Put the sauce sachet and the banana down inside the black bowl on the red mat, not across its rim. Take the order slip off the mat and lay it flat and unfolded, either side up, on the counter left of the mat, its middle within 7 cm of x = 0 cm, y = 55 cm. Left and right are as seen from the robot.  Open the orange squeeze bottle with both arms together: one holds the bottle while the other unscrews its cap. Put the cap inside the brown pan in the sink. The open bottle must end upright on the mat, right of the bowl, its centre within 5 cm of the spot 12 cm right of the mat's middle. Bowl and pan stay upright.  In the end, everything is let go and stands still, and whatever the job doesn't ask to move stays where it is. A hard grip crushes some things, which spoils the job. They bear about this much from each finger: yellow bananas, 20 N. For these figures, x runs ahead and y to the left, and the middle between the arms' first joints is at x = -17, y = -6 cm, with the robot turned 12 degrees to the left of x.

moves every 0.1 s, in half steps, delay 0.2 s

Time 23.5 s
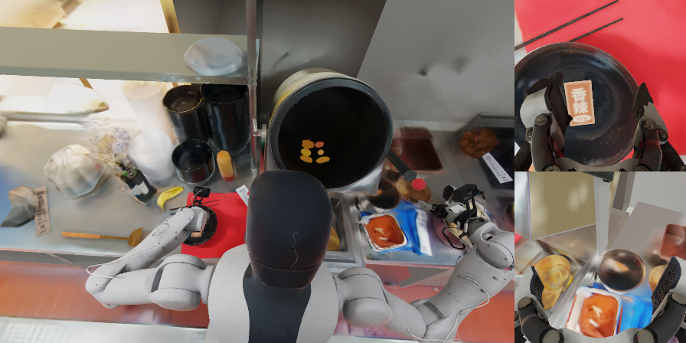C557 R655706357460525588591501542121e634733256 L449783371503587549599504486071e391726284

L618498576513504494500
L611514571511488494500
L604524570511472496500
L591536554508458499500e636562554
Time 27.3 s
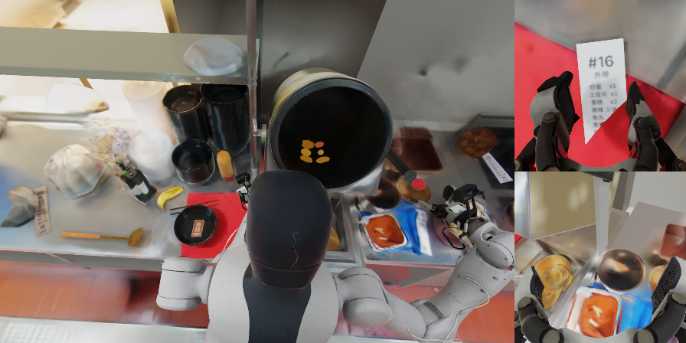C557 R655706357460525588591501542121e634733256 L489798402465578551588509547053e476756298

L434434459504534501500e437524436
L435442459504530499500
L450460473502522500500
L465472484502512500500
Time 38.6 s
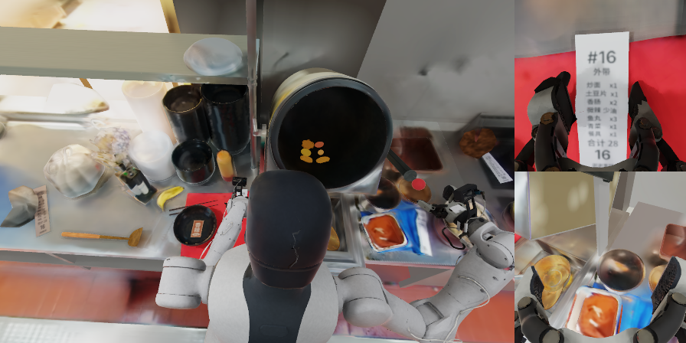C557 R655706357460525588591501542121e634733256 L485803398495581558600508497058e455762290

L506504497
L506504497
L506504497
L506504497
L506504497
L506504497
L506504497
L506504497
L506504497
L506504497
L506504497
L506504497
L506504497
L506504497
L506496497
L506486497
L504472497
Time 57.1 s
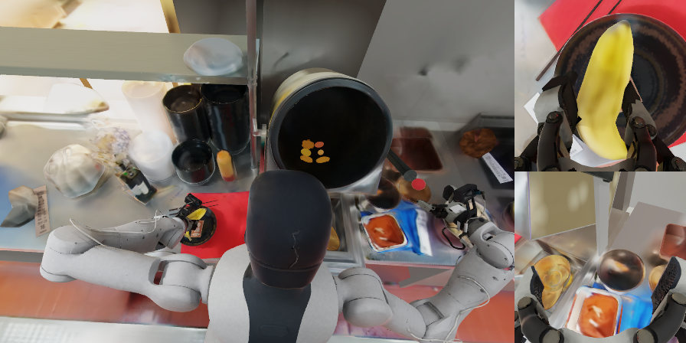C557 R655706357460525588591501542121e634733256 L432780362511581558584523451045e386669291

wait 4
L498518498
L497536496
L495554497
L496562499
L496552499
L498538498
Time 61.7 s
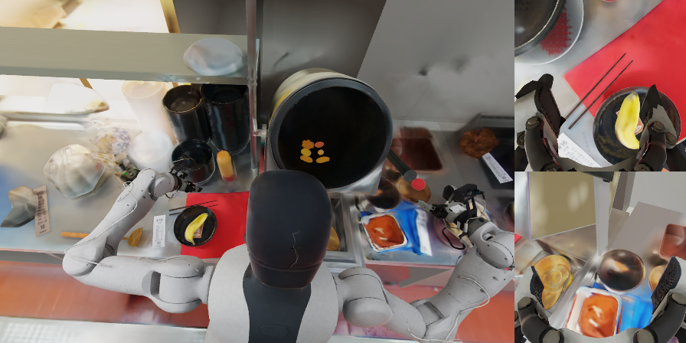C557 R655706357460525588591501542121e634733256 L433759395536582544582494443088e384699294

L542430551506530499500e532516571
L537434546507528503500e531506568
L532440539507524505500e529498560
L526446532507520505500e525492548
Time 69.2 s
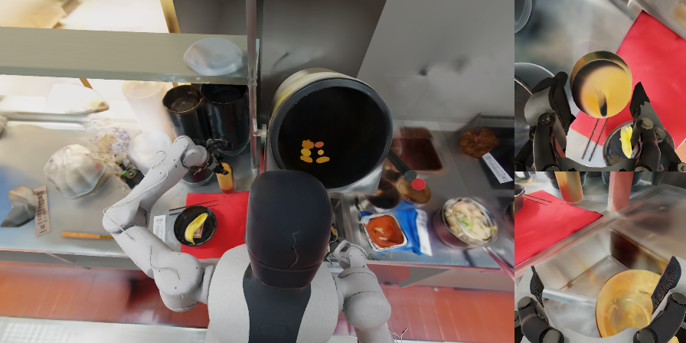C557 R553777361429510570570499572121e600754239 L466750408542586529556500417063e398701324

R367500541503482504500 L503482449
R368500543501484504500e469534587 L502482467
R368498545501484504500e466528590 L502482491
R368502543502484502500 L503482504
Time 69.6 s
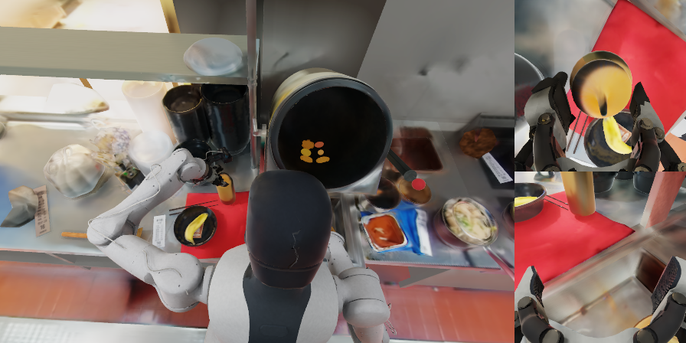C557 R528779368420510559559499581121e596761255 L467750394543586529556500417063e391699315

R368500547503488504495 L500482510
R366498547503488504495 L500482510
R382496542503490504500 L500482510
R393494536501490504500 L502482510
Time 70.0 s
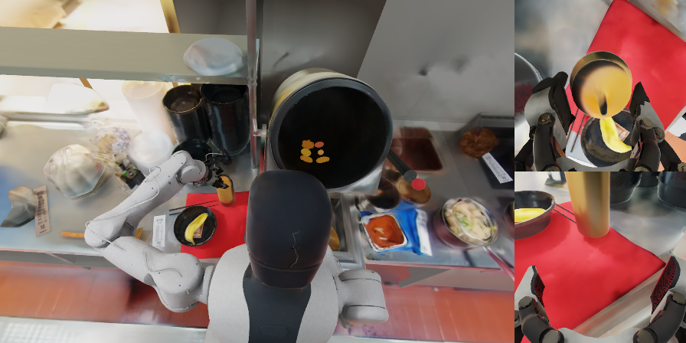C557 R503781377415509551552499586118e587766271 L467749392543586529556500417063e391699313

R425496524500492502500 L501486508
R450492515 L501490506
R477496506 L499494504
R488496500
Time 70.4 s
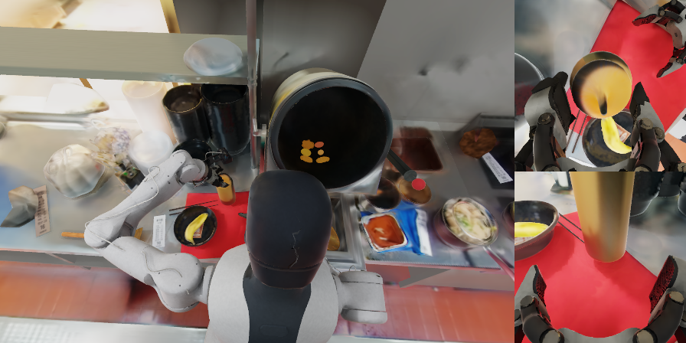C557 R486782383412508547547499588116e576766283 L467748393543585530556501417063e390698313

R494498499
R494496499
R493496497
R495496497
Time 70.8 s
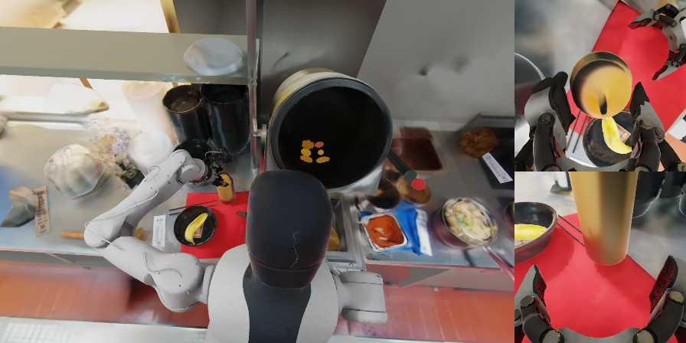C557 R484782384412508547547499588116e575766285 L467747393543585531556501417063e390698313

R496496499
R498496498
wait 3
R483498509
R469498520
R444500539
R426502552
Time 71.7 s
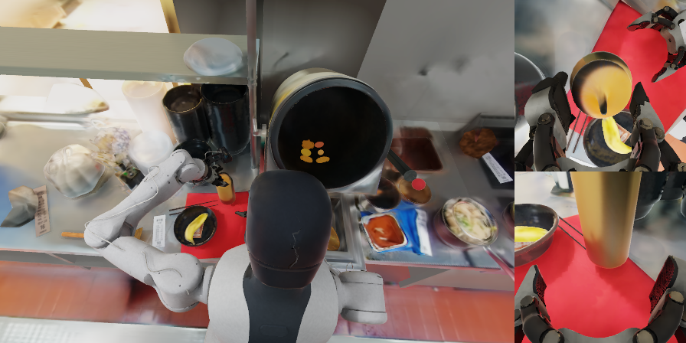C557 R482781385412507546546499589116e573765287 L467747393543585531556501417063e390698313

R424498549
R432498541
R449500530
R461500521
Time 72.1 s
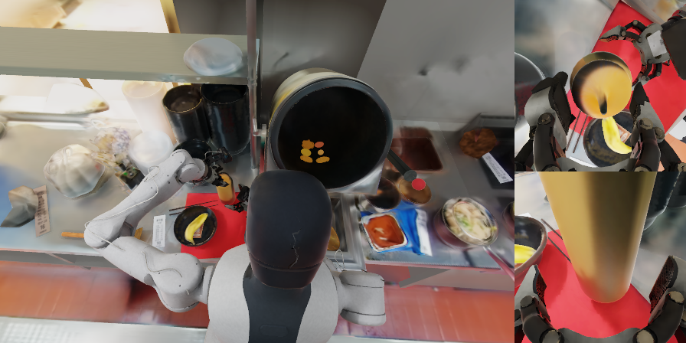C557 R469781394412507547547499588116e564761297 L467747393543585531556501417063e390698313

R479502510500500500471
R492504503500500500471
R500506500498500498460
R500504500498500498471
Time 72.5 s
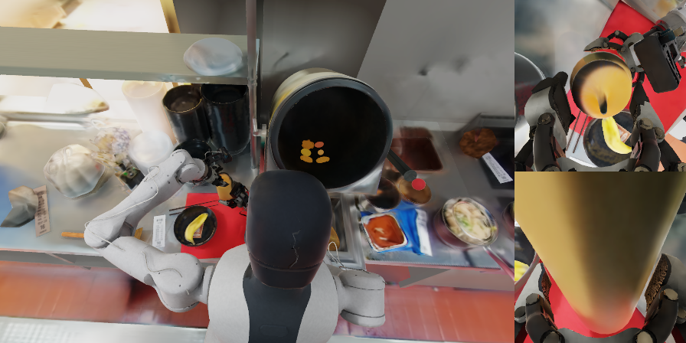C557 R462780397412506546546499589099e559758303 L467747393543585531556501417063e390698313

R500504500500500500480e510498508
R502504500500500500483e512498508
R502504500500500498484
R502504500500500500484
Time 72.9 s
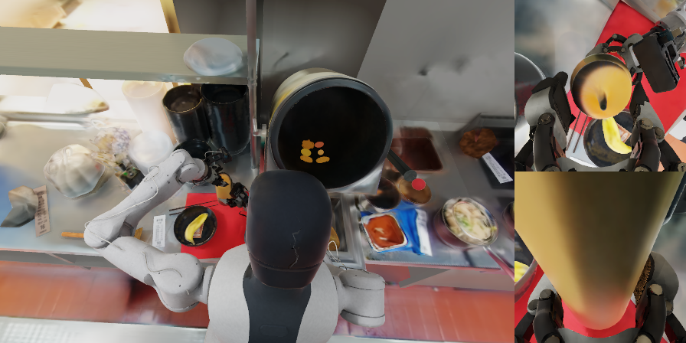C557 R462781397412507547547499588079e559758303 L467747393543585531556501417063e390698313

hold
hold
hold
hold
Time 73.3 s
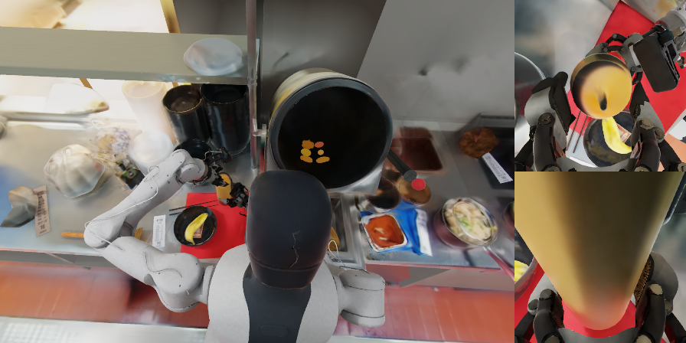C557 R462781397412506546546499589079e560758303 L467747393544585531556501417063e390698313

L500502500500500500524
L500502500500500500524
R498496502 L499504496495506507518
R495476505 L497508494492514514500
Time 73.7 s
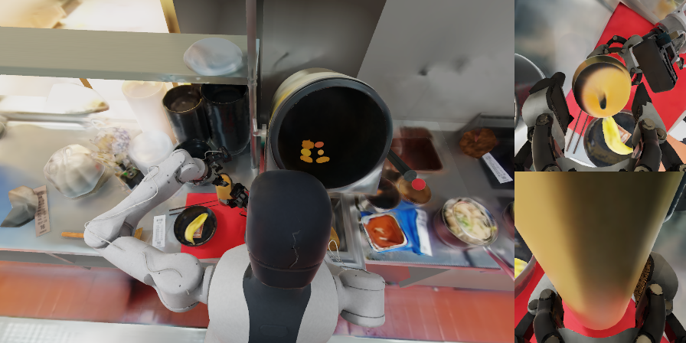C557 R463783397412508546546499589079e560758304 L467746394544584531556501417075e391698314

R495478505 L499502496491526526500
R496484503 L495502495487536537500
R496486503 L500500498485544541500
R498488502 L496504501486544545500
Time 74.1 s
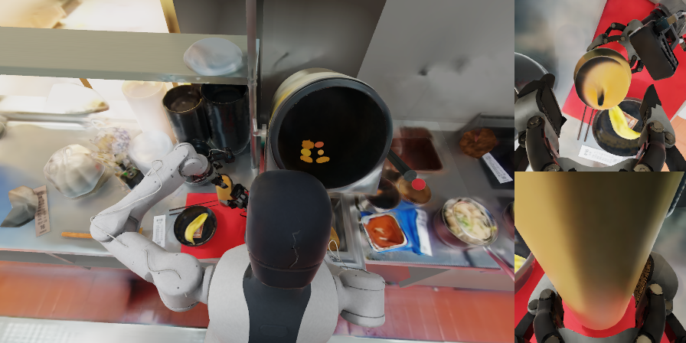C557 R463783397412508546546499589079e560758304 L466746393535591521544504410085e395697320

R500492502 L500506500487540541500e558428559
R500496502 L496506499487536537500
L486504503491524530500
L488504502496514521500
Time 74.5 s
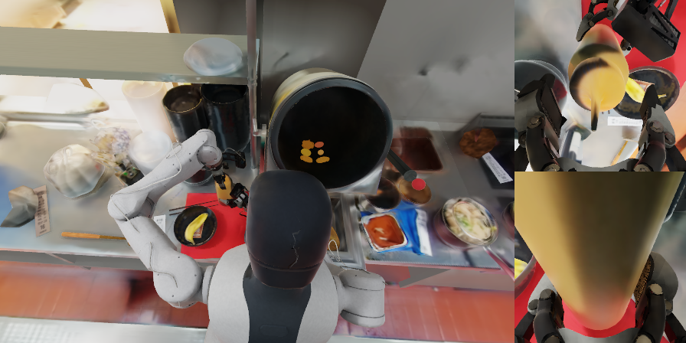C557 R462782397412507546546499589079e560758304 L467747392512599504513503401085e406690333

L492506499498506511480
L494506499499502504480
L494506499498500500469e504470497
L494506499498500500480e506462497
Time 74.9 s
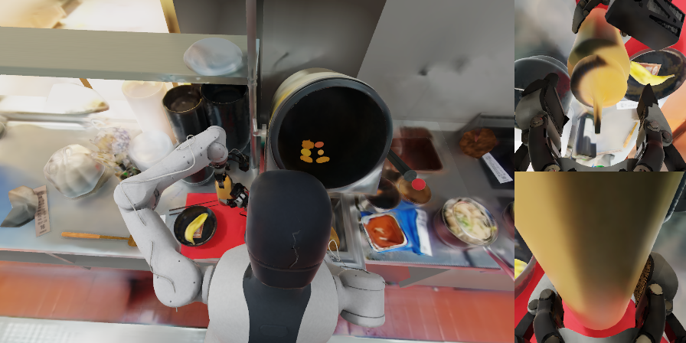C557 R462781397412507546546499589079e560758304 L466747392501600501503501400073e412681336

L493506495499500504488
L493506495499500504490
L495506497498500500490
L497506496498500500490
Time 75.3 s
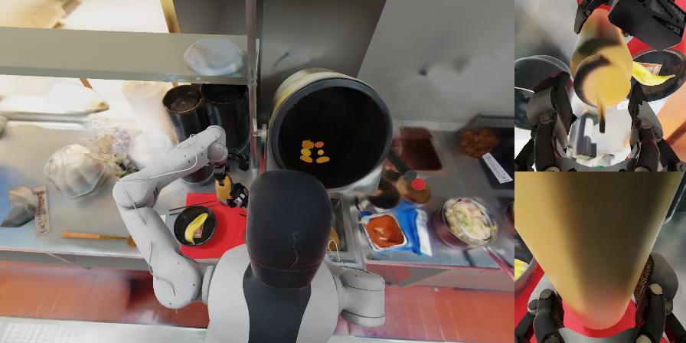C557 R462781397412507546546499589079e560758304 L466746393501600502504502400059e412677336

L497504496
L497504496
L498504498
L498504498
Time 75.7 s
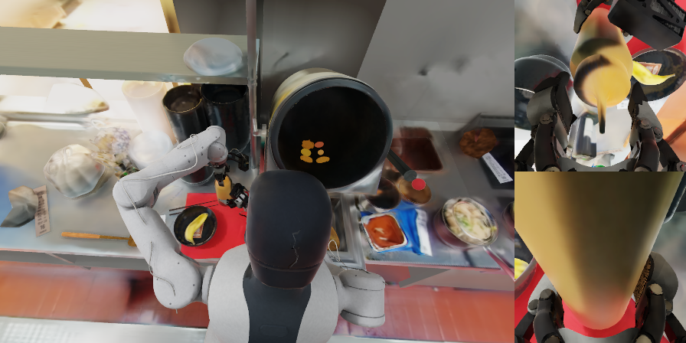C557 R462782397412507546546499589079e560758304 L466747393501600501504501400059e412677336

L498504498
L498504498
L498504498
L498504498
L498504498
L498504498
L498504498498500500514
L498504498498500500514
L498508498500500500510
L500506502e510468498
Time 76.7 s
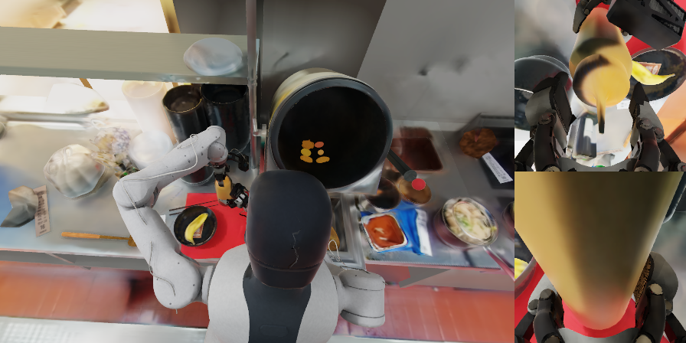C557 R462781397412507546546499589079e560758304 L465747392500600500503500400066e412676336

R497502496 L502508502e512464498
R497502496 L498508502
R497500496 L500506500500500502476
R497500496 L502502500500500500476
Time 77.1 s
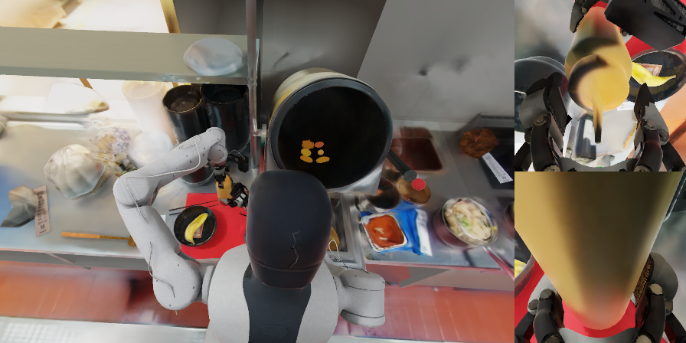C557 R463781398412507547547499588079e560758304 L465749393501600501503501400072e413673336

L504502497498500498483e512474498
L504500497498500498483e514470497
L502498498500500500483
R498496500
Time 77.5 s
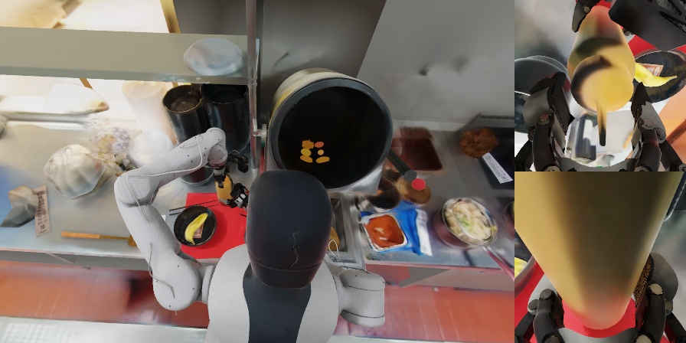C557 R462782397412507546546499589079e560758304 L465750393500600501504501400066e414671336

hold
hold
hold
hold
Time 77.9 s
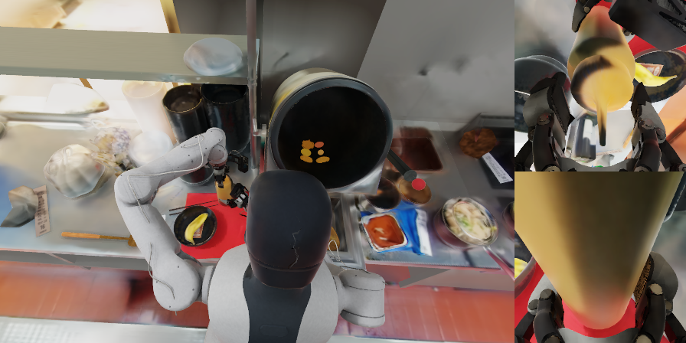C557 R462782397412507546546499589079e560758304 L465749393500600501504501400066e415670336

hold
hold
hold
L502500500500482500490
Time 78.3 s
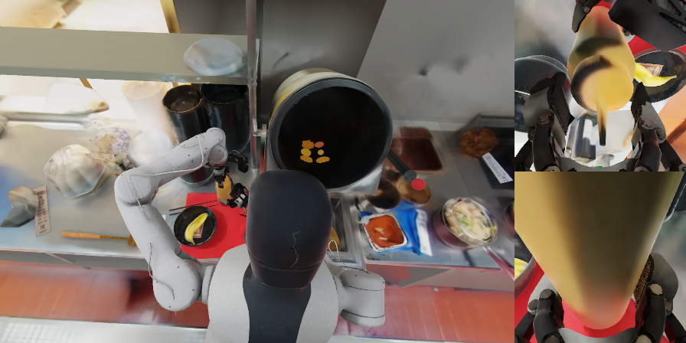C557 R462782397412507546546499589079e560758304 L465749393500600501504501400066e415669335

L502500500500464500490
L500500500500446500490
L498500500500434500490
L496500501500430502490e512478498
L496500503500428502490e512476498
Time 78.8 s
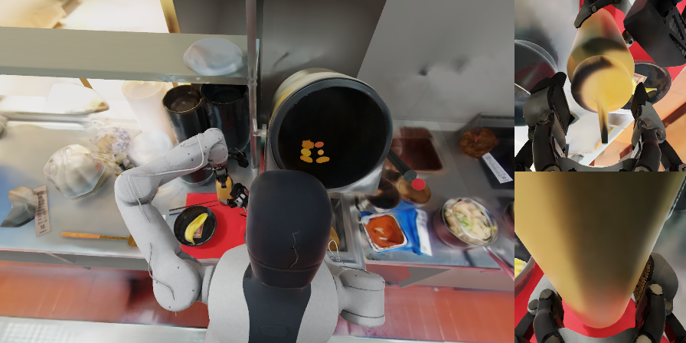C557 R462782397412508547547499588079e560758304 L466749393501600501534501406065e416668335

L494500503500428502490
L494500503500428500490
L494500503500430500490
L494500503500430502490
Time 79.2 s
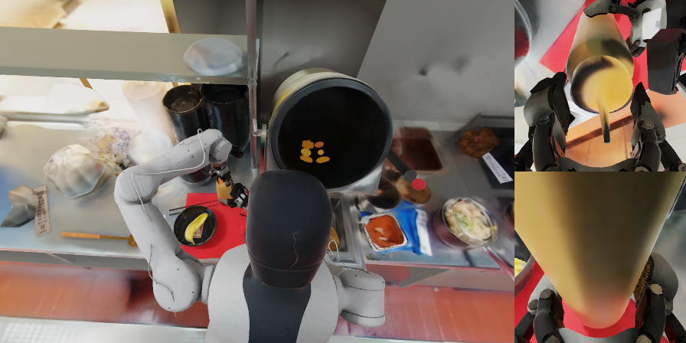C557 R463782397412508547547499588079e560758304 L467749393500600501578500437065e417665335

L494498503500428502490
L494496503500428500490
L494494503500430500490
L494494503500430500490e497498496
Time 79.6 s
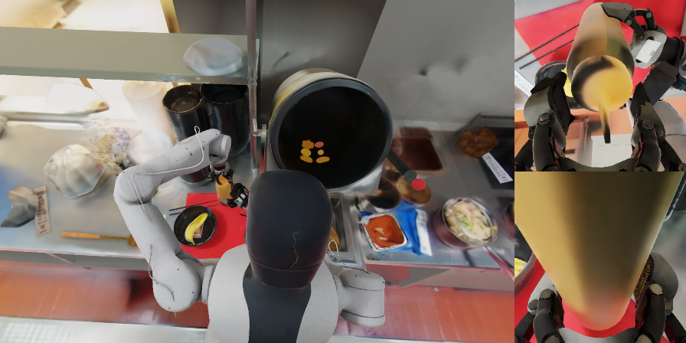C557 R462782397412507547547499588079e560758304 L466749393499600500599501485064e417665335

L498492502500442500490e500496498
L496492503500454502490
L496480503500474500490
L492468501500494502490
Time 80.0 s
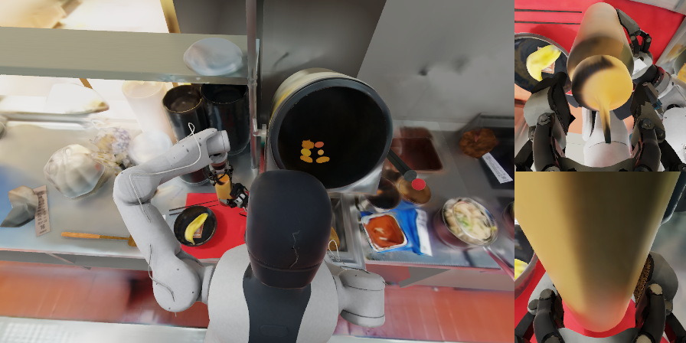C557 R462782397412507546546499589079e560758304 L466748393500600500595500531064e417664334

R502504500 L494464503e520456486
R504510501 L495466505e526452485
R504510501 L493476505
R504510501 L493488507
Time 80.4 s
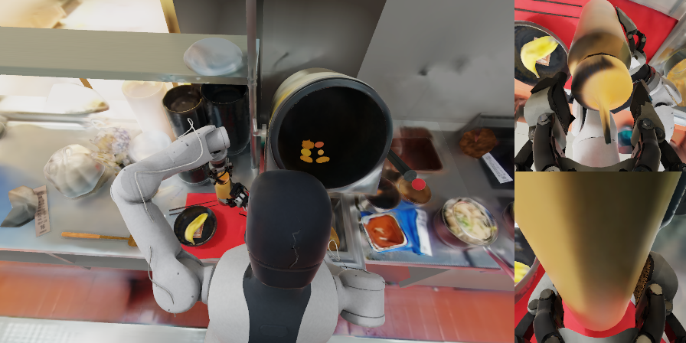C557 R462780397411506546546499589079e560758304 L467743393501600499593500536064e420657333

R504508499 L493494507
R502508500 L495494507
R502506500 L495494507
R500504500 L497496505
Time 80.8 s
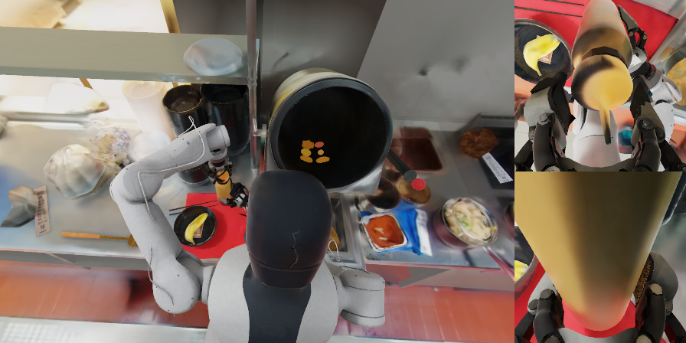C557 R462781397412507546546499589079e560758304 L466742393500600499593500537064e422654332

L498496502
hold
hold
hold
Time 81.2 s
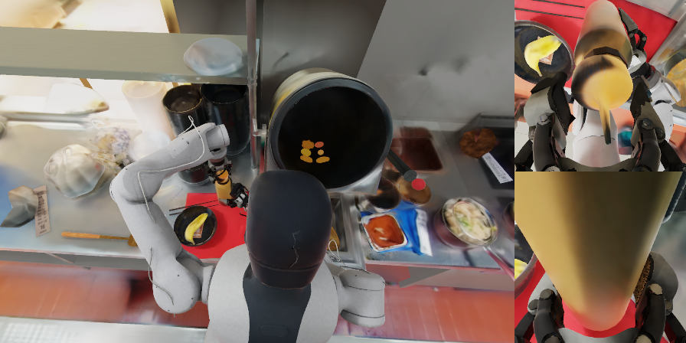C557 R462781397412507546547499589079e560758303 L466741393500600500593501537064e422654331

hold
R508498488 L499500492500508500490
R518500476 L497500484502518500490
R538498454 L494500467502532500490
R552496438 L494500454502544500490e490468467
R558498428500502500490 L493500450502548500490e487468464
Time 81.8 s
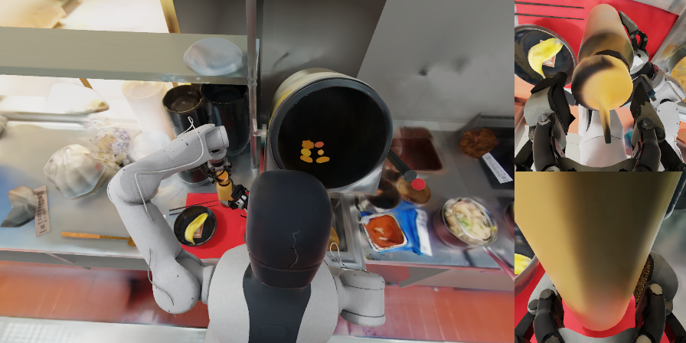C557 R465782394412507547547499588079e563760300 L466741391500600501596500528064e420653330

R560500426 L489498453504548501490
R560500426500504500490 L489500453504548501490
R560500428 L491500453504548499490
R554506429500502500490 L493500452502548500490
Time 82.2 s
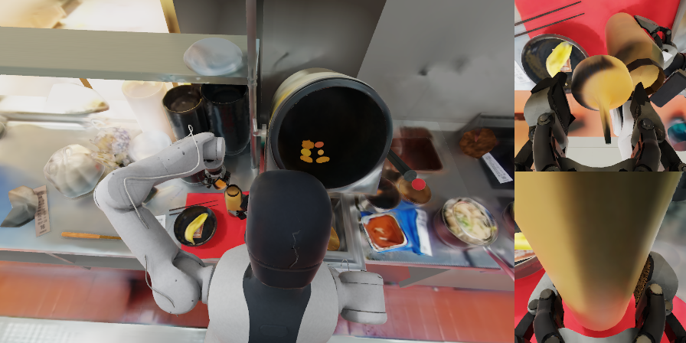C557 R476782381412508548548499588079e573766285 L464740382501600504600499493064e417648323

R553510433 L493500452502546500490
R539512448 L493500452502548500490
R526514465 L493500450502548500490
R514512479 L493500452504546499490e462516468
